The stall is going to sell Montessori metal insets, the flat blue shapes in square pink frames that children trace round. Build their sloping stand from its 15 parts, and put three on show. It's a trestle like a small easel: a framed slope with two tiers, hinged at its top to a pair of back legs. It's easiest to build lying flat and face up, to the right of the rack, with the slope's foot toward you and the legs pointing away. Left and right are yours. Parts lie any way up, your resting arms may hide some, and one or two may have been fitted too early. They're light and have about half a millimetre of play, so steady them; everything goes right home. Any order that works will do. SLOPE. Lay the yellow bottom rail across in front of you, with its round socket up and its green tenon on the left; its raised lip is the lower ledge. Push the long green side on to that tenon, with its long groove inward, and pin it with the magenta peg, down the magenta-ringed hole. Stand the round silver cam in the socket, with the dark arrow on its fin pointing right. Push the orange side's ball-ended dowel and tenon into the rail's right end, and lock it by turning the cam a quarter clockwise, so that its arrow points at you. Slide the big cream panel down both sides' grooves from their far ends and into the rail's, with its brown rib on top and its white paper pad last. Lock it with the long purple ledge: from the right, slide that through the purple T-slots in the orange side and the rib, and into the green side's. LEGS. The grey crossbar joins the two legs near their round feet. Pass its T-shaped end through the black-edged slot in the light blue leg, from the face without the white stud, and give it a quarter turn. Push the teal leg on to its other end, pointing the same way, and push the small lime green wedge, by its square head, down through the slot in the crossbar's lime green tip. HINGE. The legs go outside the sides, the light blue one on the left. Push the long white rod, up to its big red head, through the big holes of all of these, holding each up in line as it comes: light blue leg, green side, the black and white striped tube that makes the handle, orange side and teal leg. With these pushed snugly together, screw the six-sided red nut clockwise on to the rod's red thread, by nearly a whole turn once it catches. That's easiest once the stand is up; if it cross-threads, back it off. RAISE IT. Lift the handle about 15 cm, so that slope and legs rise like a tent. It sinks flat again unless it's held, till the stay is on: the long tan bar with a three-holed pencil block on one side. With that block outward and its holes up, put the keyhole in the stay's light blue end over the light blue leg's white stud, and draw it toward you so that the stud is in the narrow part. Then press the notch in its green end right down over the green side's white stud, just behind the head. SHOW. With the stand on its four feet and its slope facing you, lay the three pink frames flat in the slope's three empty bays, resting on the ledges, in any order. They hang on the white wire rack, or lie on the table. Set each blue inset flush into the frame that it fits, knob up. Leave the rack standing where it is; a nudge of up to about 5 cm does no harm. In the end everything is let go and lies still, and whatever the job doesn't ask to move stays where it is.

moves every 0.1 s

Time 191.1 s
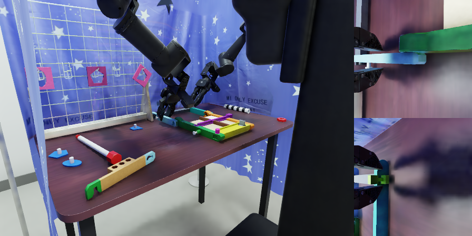C516 R522559540449577462561502421037e599458516 L482563486471586541421503439041e456455410

R510486508500501500514 L509473489500500500520
R507490505499503499506 L510471488501500499507
R507496501497507496500 L504481488502494496500
R506497500495511494500 L498494487503489493500
R509498498493516492500 L494501478503482489500
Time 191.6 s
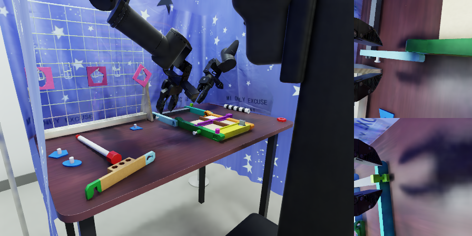C516 R526557542450579465549493413046e604452518 L483554479472587540429509430054e452452401

R511498498491520491500 L493502470504476486500
R514497497489525489500 L491501463505469484500
R515498497489528488500 L490502457504465481500
R517497496488531488500 L489503451504460479500
R518496497486535488500 L486502449505455480500
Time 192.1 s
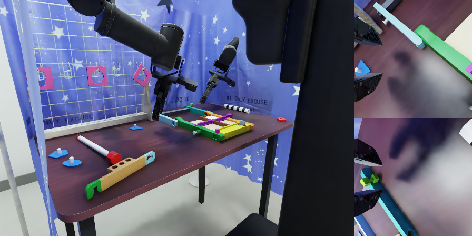C516 R536557541452584474495468405046e613444519 L476555457478593531491530405054e450461378

R519496497485538488500 L486502444504452480500
R519497497485541488500 L485501442503450480500
R521497496485544489500 L483501442502448482500
R523498496484545491500 L482500442501446483500
R526500495483547492500 L480500439500444484500
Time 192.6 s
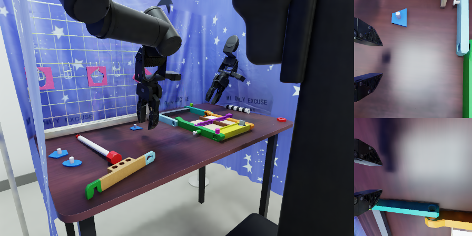C516 R547557539454588489425455452046e627443517 L469556431487597520572523434054e456468353

R527501496484549493500e546499487 L476501430499437484500e541520438
R527500496484551495500 L473502417496429484500e534509445
R529501494484551496500 L468500408494422484500e537503444
R529501493485551499500 L467495403493417484500e538498442
R527501492485551500500 L467490399492412484500e536482438
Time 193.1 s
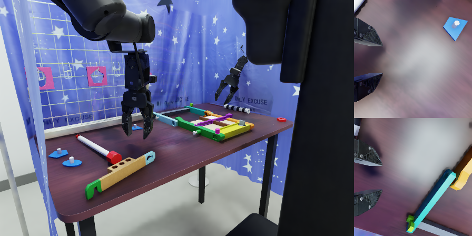C516 R562557538458590506421460547046e649443508 L464561414492599512599509486054e465472340

R527500493486550502500 L468486400492413486500e532470438
R524499494487549504500 L465483403490415488500e531466441
R525500495488547505500 L463483411489425491500e527467450
R524500497489545506500 L464485422488437494500e523472461
R523500498490543507500 L473490443490459497500e515480475
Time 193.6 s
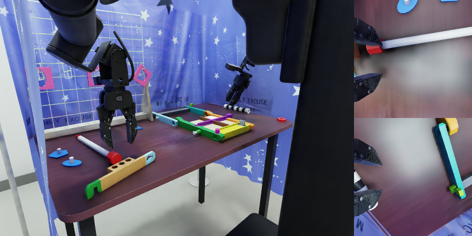C516 R574557536461590521494474597046e658443502 L455558388501600500576499565054e474465324

R523500499491541507500 L487497471495483499500
R521500498492537508500 L499501492499497500500
R519500499493534509500 L499501498
R519501498494530508500
R519503497494527507500
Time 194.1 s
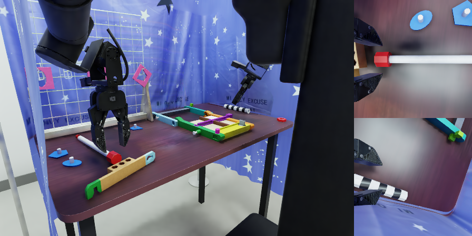C516 R583556536465587534557491582046e664442496 L454558383501600498570501571054e475463322

R515503496495522506500
R513502497496518505500
R509502497497512504500 Le497495500
R507502498498507502500 Le497495500
R504502498499503501500
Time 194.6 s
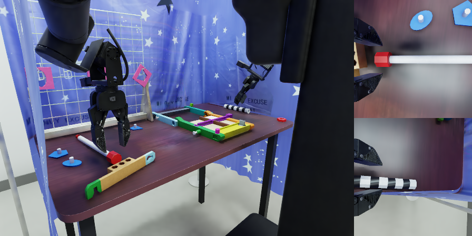C516 R587557535466586537575500566046e667441494 L454558383501600498570501571054e475462322

R502501499
R501501499
hold
hold
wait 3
Le492486501
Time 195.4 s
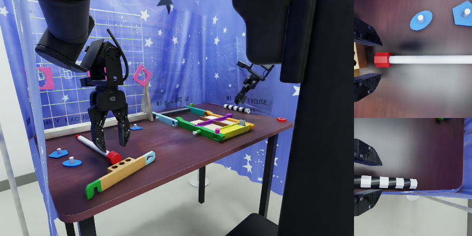C516 R587557535466586537575501566046e667441493 L454558384501600498570500571054e474461322

Le485472502
L501500497e486474503
L502501498
L501501502
L501500503
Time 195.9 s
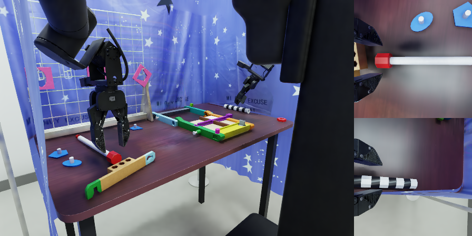C516 R587557535466586537575501566046e667441493 L453558383501600497570501571054e471455322

L501500503
L500500502
hold
hold
hold
